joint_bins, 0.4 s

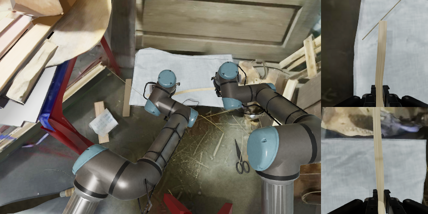R joints 87 -34 78 -146 -95 -86, 796 -313 110, 21 -10 -97, -97 12 -22, 14. L joints 52 -18 45 -130 -87 59, 809 -57 89, 21 -10 -97, 97 -10 22, 15. Camera 239 86 1311, 38 -7 -92, -17 -99 0

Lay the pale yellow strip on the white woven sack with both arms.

127 131 125 128 128 129 0 129 134 118 131 127 131 0
